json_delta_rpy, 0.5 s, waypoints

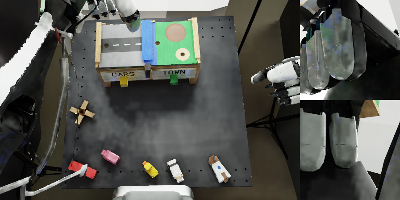R 410 -218 208, 22 89 41, -25 -35 90, 34, tips 39 102 68, 41 43 74, 22 74 4, 36 74 -10, 49 73 -28. L 568 71 190, -26 -58 -77, 71 43 -56, 51, tips 24 -109 85, 22 -32 88, 23 -73 23, 39 -70 12, 57 -68 2. Camera 129 -10 839, 35 4 -94, 0 -100 -5

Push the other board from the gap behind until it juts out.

{"right": {"position": {"x": 0.0, "y": -0.2, "z": 0.1}, "grip": 0.43, "thumb": {"thumb_x": 0.1, "thumb_y": -0.7, "thumb_z": -0.1}, "index": {"index_x": 0.0, "index_y": 0.8, "index_z": -0.2}}, "left": {"position": {"x": 26.2, "y": 18.3, "z": -23.3}, "rotation": {"roll": 14.6, "pitch": -6.6, "yaw": -27.6}, "grip": 0.62, "thumb": {"thumb_x": 0.0, "thumb_y": 0.2, "thumb_z": 0.0}, "index": {"index_x": 0.0, "index_y": -0.2, "index_z": 0.0}}}
